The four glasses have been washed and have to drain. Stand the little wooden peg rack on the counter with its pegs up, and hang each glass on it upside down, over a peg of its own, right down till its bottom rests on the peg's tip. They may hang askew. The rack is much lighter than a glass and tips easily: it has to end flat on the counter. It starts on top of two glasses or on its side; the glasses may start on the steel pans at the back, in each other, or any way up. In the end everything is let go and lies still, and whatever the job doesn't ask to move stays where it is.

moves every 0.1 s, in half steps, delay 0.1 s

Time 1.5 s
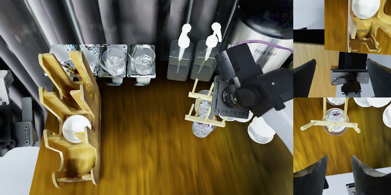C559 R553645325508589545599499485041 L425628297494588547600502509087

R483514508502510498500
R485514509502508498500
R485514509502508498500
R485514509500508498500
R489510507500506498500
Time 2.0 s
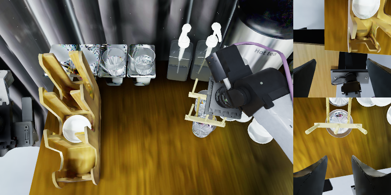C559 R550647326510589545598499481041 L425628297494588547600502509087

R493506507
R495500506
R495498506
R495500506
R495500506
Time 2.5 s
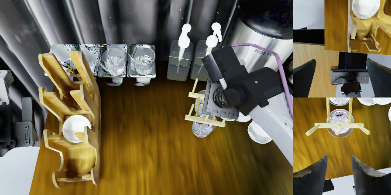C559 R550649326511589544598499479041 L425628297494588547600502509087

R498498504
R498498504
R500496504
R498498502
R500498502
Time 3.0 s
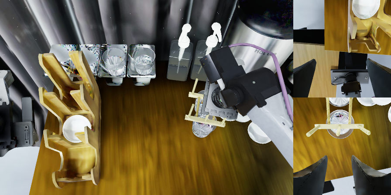C559 R549649327512589545598498479041 L425628297494588547600502509087

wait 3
R501514508
R502528516502500500500
R508556521500500500500
R515572516
R519564510494500495500
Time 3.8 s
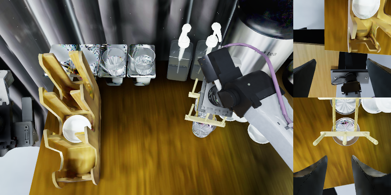C559 R547652331510586549598501479041 L425628297494588547600502509087

R519556508494500495500
R517548508494498495500
R520546506492498495500
R518542504492498497500
R518538502492500497500
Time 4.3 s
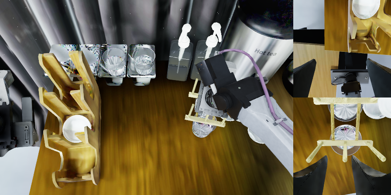C559 R548660335510586550598501478041 L425628297494588547600502509087

R515530495492500497500
R513528495492498499500
R512528497494498499500
R514532499494498499500
R514534499492498499500
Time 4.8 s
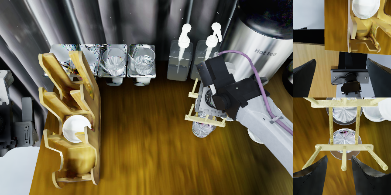C559 R549663336511586551598500478041 L425628297494588547600502509087

R513530495492498499500
R511524493492498499500
R509520491492498499500
R509518491492498499500
R509518491492500499500
R509516491494500499500
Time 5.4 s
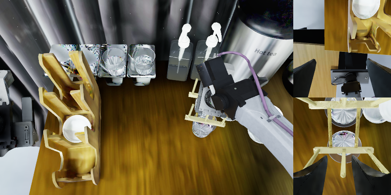C559 R550665337511586550598500478041 L425628297494588547600502509087

R507514491494500499500
R505510494
R502504498
R502502498
hold
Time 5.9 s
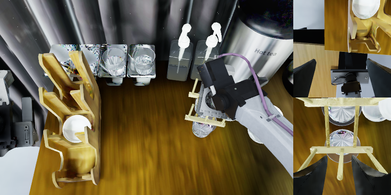C559 R551667337511587548598499478041 L425628297494588547600502509087

hold
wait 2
R500500500500500500460
R500500500500500500460
R500500500500500500483
R500500500500500500495
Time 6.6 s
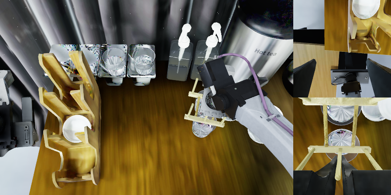C559 R551667336511587548598499478007 L425628297494588547600502509087

R500500500500500500495
R500500500500500500495
R500484498
R498466498
R487444485502496502495
R474424479506492505495
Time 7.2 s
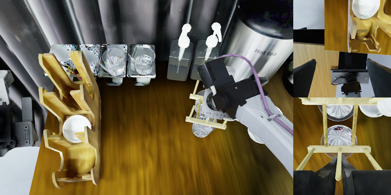C559 R552667334513589544598496479007 L425628297494588547600502509087

R461424466512488505495
R446424453515484508495
R445426444517484510495
R452434437515486510495
R454446433511486507495
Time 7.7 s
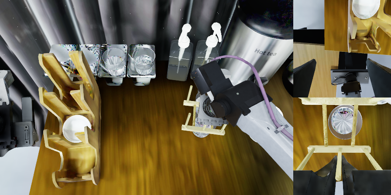C559 R545659324508590544599496489007 L425628297494588547600502509087

R455456427510486505495
R470466453510492503495
R472468453510492503495
R471468445510492503495
R464464432510488503495
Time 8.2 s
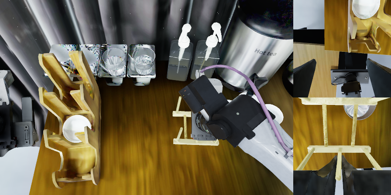C559 R536654309502590544600497502007 L425628297494588547600502509087

R460480436510486505495
R458500442510484505495
R466508458510488505495
R467524473510488505495
R468536483509486507495
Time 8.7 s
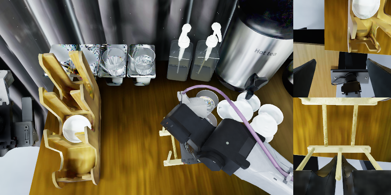C559 R529657298497590543599497514007 L425628297494588547600502509087

R466548481508482505495
R468550479508480505495
R468544479506480505495
R472536481506482503495
R473526485506484505495
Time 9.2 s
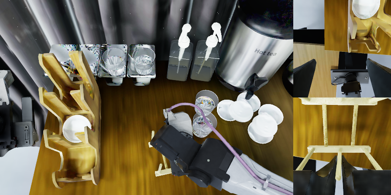C559 R523670294491589544597498524007 L425628297494588547600502509087

R479518490504486502495
R481516490504488502495
R479514492504490502495
R481514490502490502495
R483512492502492502495
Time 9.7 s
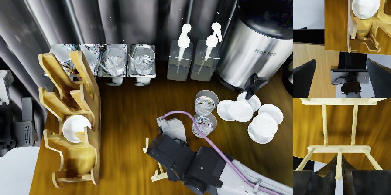C559 R520675293487589544595499530007 L425628297494588547600502509087

R483508492504492502495
R483508492504492502495
R483510492504492502495
R484506494502492502495
R488502495502494502495
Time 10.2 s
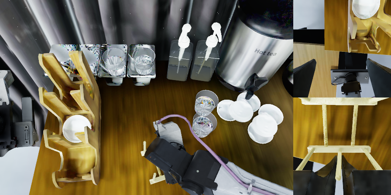C559 R518679292486589543594499533007 L425628297494588547600502509087

R488496497504494502495
R488494499504496502495
R488494499504496502495
R488492499504496504495
R490492499
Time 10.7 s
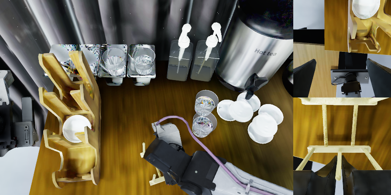C559 R518679291486589543594498534007 L425628297494588547600502509087

R496494500
R498494500
R498494502
R500494500
R500496500
R500496500
R500496500
hold
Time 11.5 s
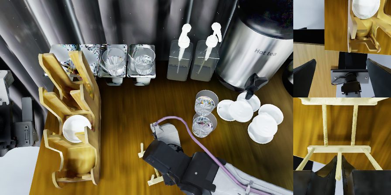C559 R517679291484589544593499536007 L425628297494588547600502509087

hold
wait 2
R502510502
R502522502500500496495
R504536502
R504544502499498494495
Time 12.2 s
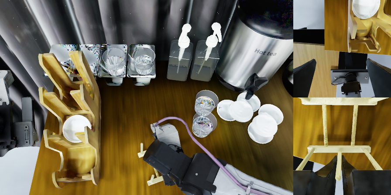C559 R516680291483588544593500536007 L425628297494588547600502509087

R506546503497498492495
R508544501497498490495
R508532501497500492495
R506522501497500494495
R504516502499500494495
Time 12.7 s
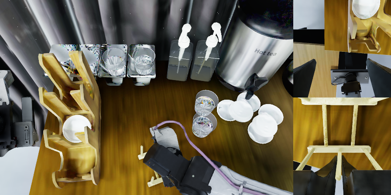C559 R517685291483588544593499537007 L425628297494588547600502509087

R504516502499500494495
R504516502499500494495
R504516502499500494495
R504512502
R504506502
R502502502500500498535
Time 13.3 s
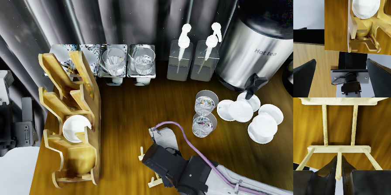C559 R517687291485589543593498537007 L425628297494588547600502509087

R502502502500502500535
R502502500500502500524
hold
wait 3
R500488498
R498474496
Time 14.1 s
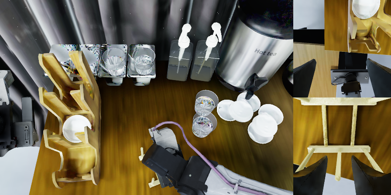C559 R517687292486589544593497537041 L425628297494588547600502509087

R499444492
R486412495503500506500
R481384508507500513494
R486372517507500515494
R505384547505504511500
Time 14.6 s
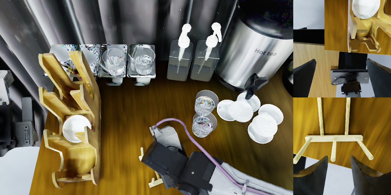C559 R520676289491591541593493537035 L425628297494588547600502509087

R523398573503504506500
R532422584500502504500
R531442577498498500500
R527458571494494497500
R514470546496492500500
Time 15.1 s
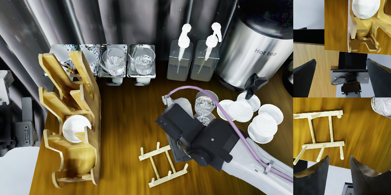C559 R527663304494591542595492530035 L425628297494588547600502509087

R515478550498492502500
R522484558496494500500
R531486573496498500500
R531496573496496500500
R526500565496496500500
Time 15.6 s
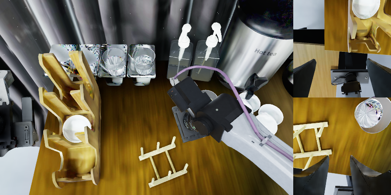C559 R534663316499592539595489529035 L425628297494588547600502509087

R518500558498494500500
R511496551500494502500
R504490541502494504500
R502488536503496506500
R501488534503496506500
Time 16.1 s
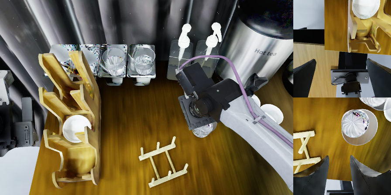C559 R540666325503593536595486529035 L425628297494588547600502509087

R501488532503496506500
R499490530501496506500
R497488528501498506500
R497488528503498506500
R497488526503498506500
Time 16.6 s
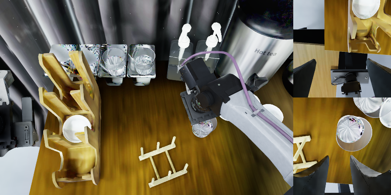C559 R542667329503594535595486529035 L425628297494588547600502509087

R496486524503498506500
R494486520503498506500
R490484517503498506500
R490482515503498506500
R490482515503498506500
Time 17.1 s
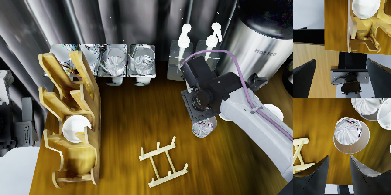C559 R543668331504594535595486529035 L425628297494588547600502509087

R491484511503498506500
R493484511503498506500
R493488507501498506500
R495492506
R498496502
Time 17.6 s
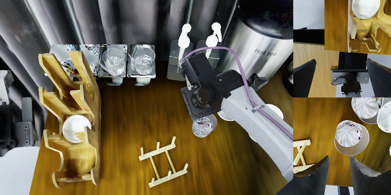C559 R542666333501593537595487529035 L425628297494588547600502509087

hold
hold
hold
hold
R502518500
R502534500
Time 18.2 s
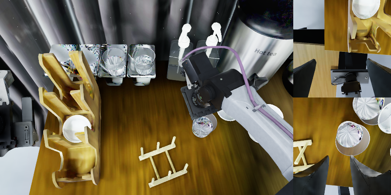C559 R541666333500593536595488530035 L425628297494588547600502509087

R502562498500500500500
R507582489
R510572483494500495500
R510560485
R507554489
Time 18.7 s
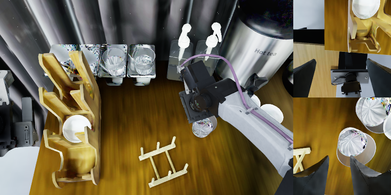C559 R541675335499592539595489529035 L425628297494588547600502509087

R507552487
R507550487
R509544487496500498500
R509534487
R510530485
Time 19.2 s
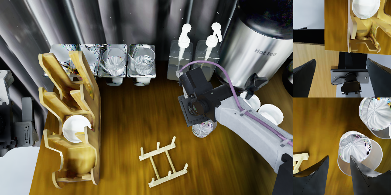C559 R541682335499592539595489529035 L425628297494588547600502509087

R507530487
R505532486
R507536487
R507532487
R508526485
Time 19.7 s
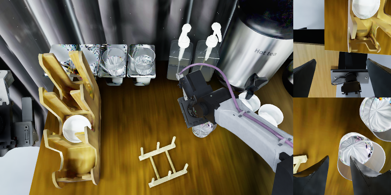C559 R541684335499592539595489529035 L425628297494588547600502509087

R507522487
R505520486
R507520487
R507520487
R505514488
R503506494
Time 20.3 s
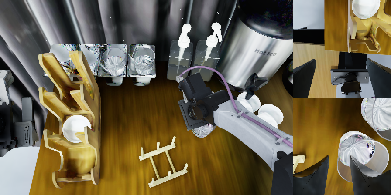C559 R542687333499593538595489529035 L425628297494588547600502509087

hold
hold
hold
hold
R500500500500500500465
R500500500500500500465
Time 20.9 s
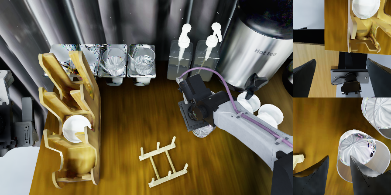C559 R542687333500593537595488530025 L425628297494588547600502509087

R500498500502500500486
hold
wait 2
R501482492 L522496500501496492500
R501464486 L542490502504494482500
R502444478502500504496 L570482503505490470500
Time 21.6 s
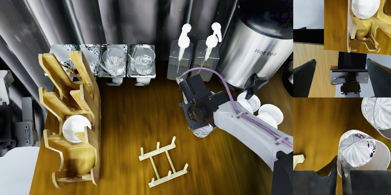C559 R542687332500593537595488530005 L426628296495589546600501510087

R500424478507502511496 L588474505508488463500
R493418491515502516496 L580472506508488465500
R491420489518504526496 L584470504506486462500
R492430483515504532496 L590466505504484460500
R494440483513504531496 L584468504504486462500
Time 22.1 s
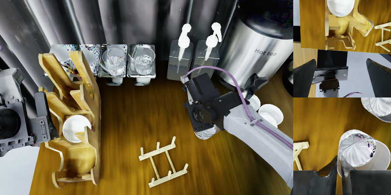C559 R543679327494592538595494530005 L440626297509588547597482516087

R489438487517504536496 L584468504500486460500
R487436485516504540496 L590470505496486457500
R490438483514504538496 L584470504496488461500
R488436483514504540496 L586472504492486461500
R484434480516504544496 L590472505488486459500
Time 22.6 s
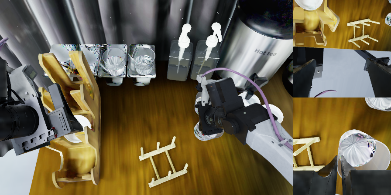C559 R544672324478586546596511526005 L456622297524585547589462523087

R484440482514502540496 L580474504490488463500
R484436480514502542496 L582472504486488462500
R482434480514502544496 L588468505484488460500
R484438480512502539496 L582470506485488464500
R482432478514500542496 L584472506481488464500
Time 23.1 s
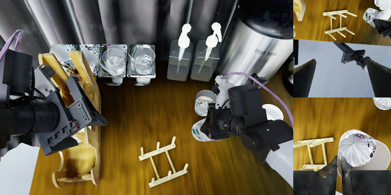C559 R543664320461575553592530524005 L472618297539582541578446533087

R482430476516500546496 L588468507480488462500
R484436478512500539496 L578470506481490466500
R482432476512498541496 L580470504477490466500
R480432474514498546496 L588466503475490465500
R484438474512498541496 L578470502479492470500
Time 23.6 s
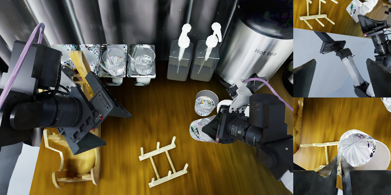C559 R543657317448560560584548524005 L487615298552579533564438545087

R483432470512498543496 L580482508473492469500
R483428468513498548496 L583492514467492467500
R485436472510496539496 L569496513472494473500
R483436468510496539496 L563516514468496475500
R483436470510496539496 L562534520466496477500
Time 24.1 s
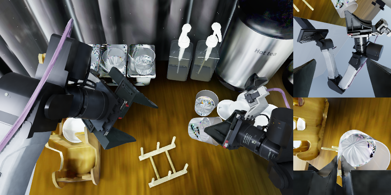C559 R543649313438541567572564527005 L501613301564573525551436557087

R487438469510496539496 L560546520464498478500
R487434469510496541496 L562554522460498480500
R489438469508496539496 L558550520462498480500
R489444469506496537496 L555544517464500480500
R490452475503496528496 L543534508469500485500
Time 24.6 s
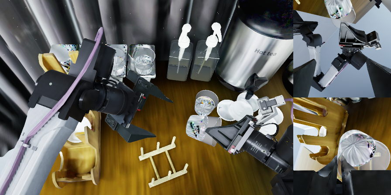C559 R542641310432521571557576533005 L511622307572568515542441569087

R490454475503496528496 L538526506473500487500
R492452477505496529496 L534522505477502488500
R494450475507498527496 L532524505479502490500
R496454478506498525496 L528526505481502492500
R496460481504498520496 L524522502483502492500
